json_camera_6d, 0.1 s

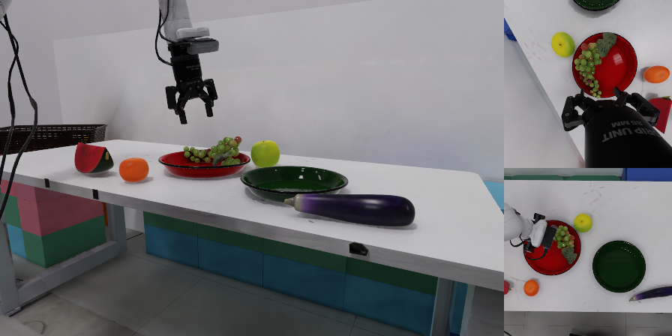R -152 -133 915, 15 94 31, -71 32 -63, 83. Camera 203, 0 -98 -22
{"arm": {"position": [-0.152, -0.133, 0.915], "rotation": [0.693, 0.125, -0.710, -0.705, 0.320, -0.633], "gripper": 0.083}}

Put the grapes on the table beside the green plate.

{"arm": {"position": [-0.110, -0.114, 0.922], "rotation": [0.682, 0.130, -0.719, -0.717, 0.314, -0.623], "gripper": 0.084}}
